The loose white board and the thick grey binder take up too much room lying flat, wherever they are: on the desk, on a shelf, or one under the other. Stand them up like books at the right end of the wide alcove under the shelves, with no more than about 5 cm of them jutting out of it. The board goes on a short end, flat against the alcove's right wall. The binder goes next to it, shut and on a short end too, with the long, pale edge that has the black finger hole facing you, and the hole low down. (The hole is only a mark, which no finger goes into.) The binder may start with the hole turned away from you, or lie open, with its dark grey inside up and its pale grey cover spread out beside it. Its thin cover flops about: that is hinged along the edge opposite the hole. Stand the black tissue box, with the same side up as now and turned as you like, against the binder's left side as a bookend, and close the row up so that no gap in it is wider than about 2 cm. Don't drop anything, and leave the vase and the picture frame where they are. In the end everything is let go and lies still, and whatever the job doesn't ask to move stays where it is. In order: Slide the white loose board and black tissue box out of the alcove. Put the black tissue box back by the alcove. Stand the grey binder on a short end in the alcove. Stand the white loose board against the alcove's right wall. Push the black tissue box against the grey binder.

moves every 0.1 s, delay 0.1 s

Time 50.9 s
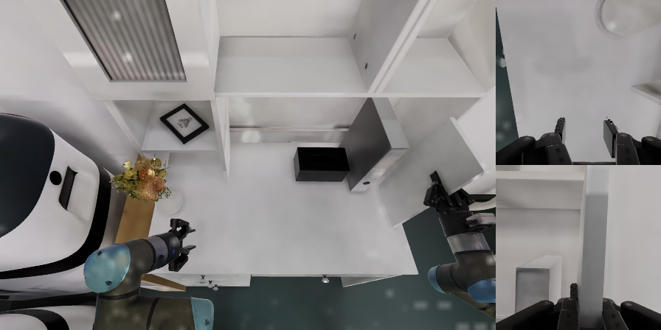C559 R646658337499497600600500501016 L461688297528587540500458591045

hold
hold
hold
hold
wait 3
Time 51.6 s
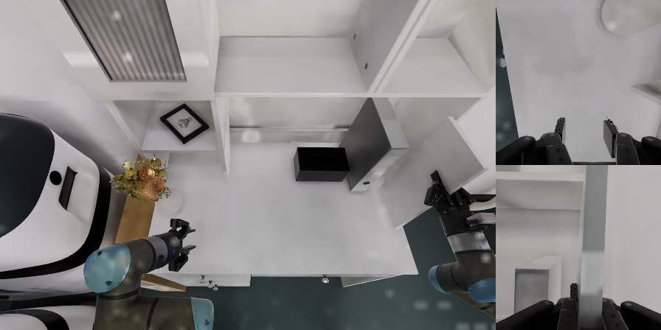C559 R646658337500496600600500500016 L461688297528587540500458591045

hold
hold
R499501510501500500490
R499501519502500499490
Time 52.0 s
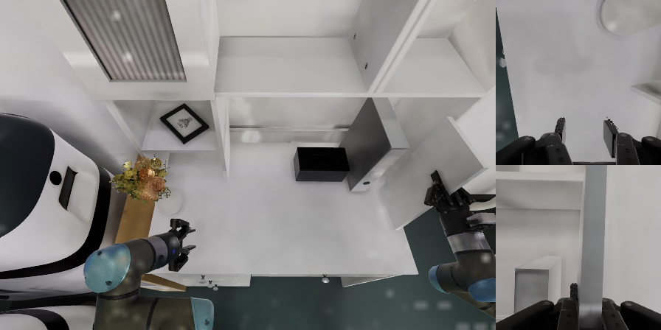C559 R647658338500496600600500500016 L461688297528587540500458591045

R499502534503500498490
R499503541503501497490
R499505550502500498490
R498506551
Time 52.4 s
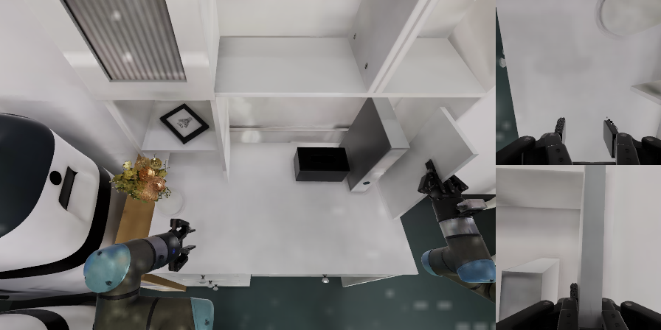C559 R646659352500493600600497500016 L461688297528587540500458591045

R499508551
R498509548
R499512539
R498514530
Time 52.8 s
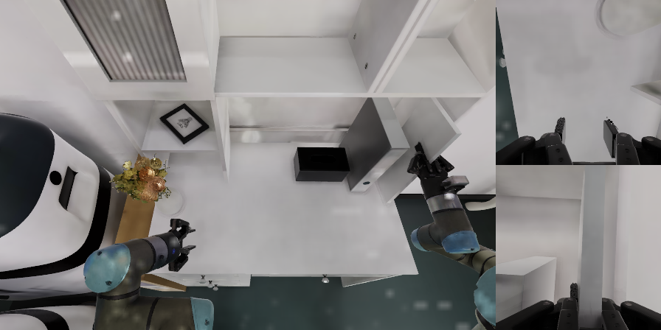C559 R646662370500493600600497500016 L461688297528587540500458591045

R499515519
R499514515
R499508507
R498504503
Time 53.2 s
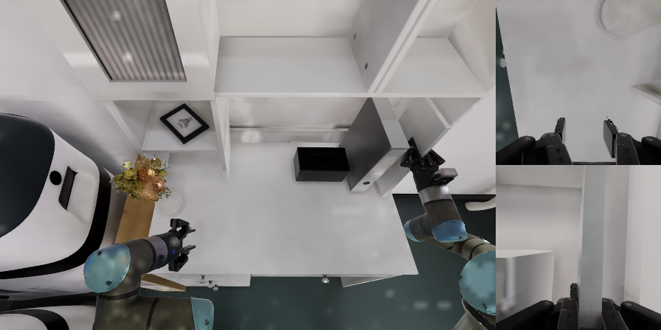C559 R647666376500492600600497500016 L461688297528587540500458591045

R499502500
R499502500
R499502500
R499502500
R499502500
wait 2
R500502500
R500503500
R500504500
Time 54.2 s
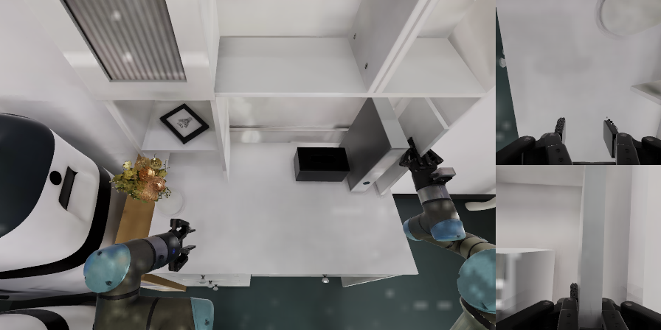C559 R646667376499492600600497500016 L461688297528587540500458591045

R500504499
R500503499
R500502500
R500502500
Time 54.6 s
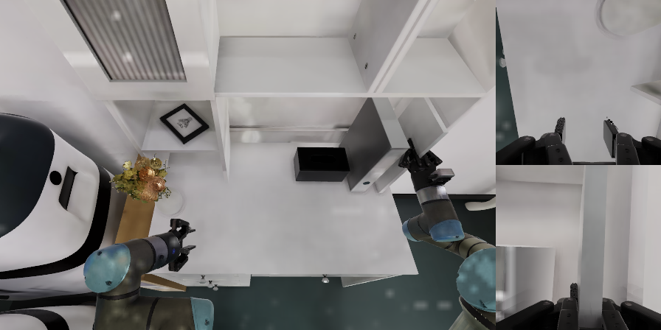C559 R646668376499493600600497500016 L461688297528587540500458591045

R500502500
R500502500
R500502500
R500503500
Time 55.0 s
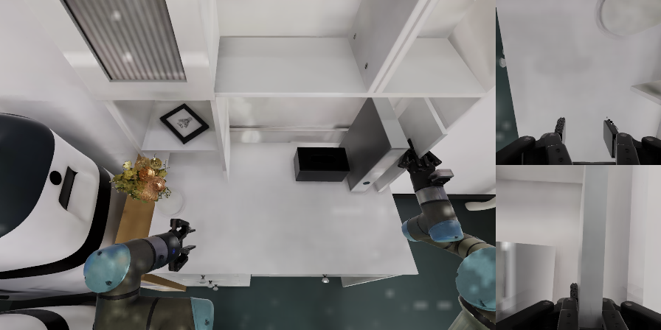C559 R646668375499492600600497500016 L461688297528587540500458591045

R500500500
hold
hold
hold
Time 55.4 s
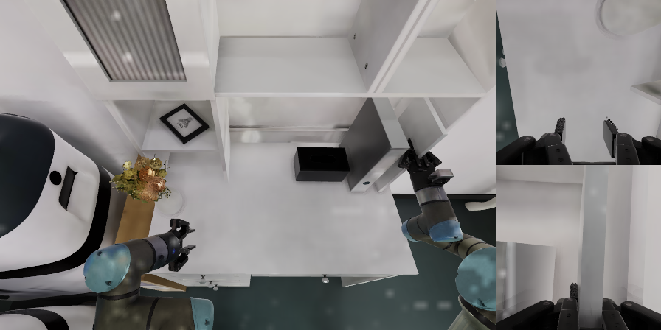C559 R646668375499492600600497500016 L461688297528587540500458591045

hold
R500500500500500500514 L507503508
R500500500500500500510 L515506516501501500500
R500500499500500500510 L530511532501501499504
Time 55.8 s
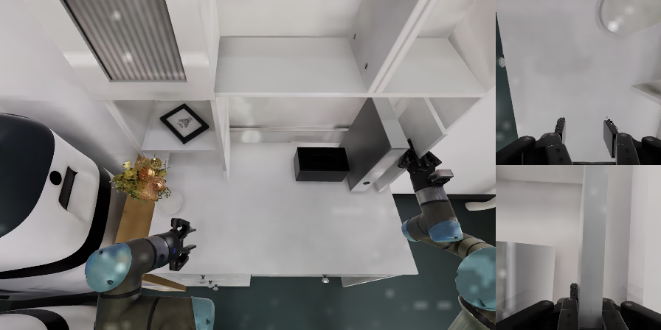C559 R646669375499492600600497500023 L463689299528587540500458591045

L538514540501502498500
R500500490 L546517549501502498508
R500498480 L547518550501502498500
R501498468 L549519551501502498506
